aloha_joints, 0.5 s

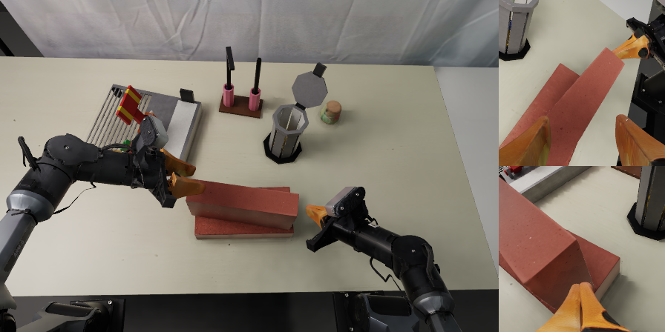R joints -6 55 -15 72 44 -87, 205 -175 153, 55 58 -60, 59 -78 -20, 0. L joints -10 82 -55 -63 68 69, 244 68 248, 7 -83 -55, -82 -36 45, 52. Camera 0 1 847, 41 -6 -91, -3 -100 5
[-0.180, 1.424, -0.957, -1.107, 1.192, 1.203, 0.52, -0.107, 0.952, -0.254, 1.249, 0.767, -1.516, 0.00]

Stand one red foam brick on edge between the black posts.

[-0.340, 1.550, -1.097, -0.997, 1.143, 1.424, 0.66, -0.107, 0.952, -0.254, 1.249, 0.767, -1.516, 0.00]
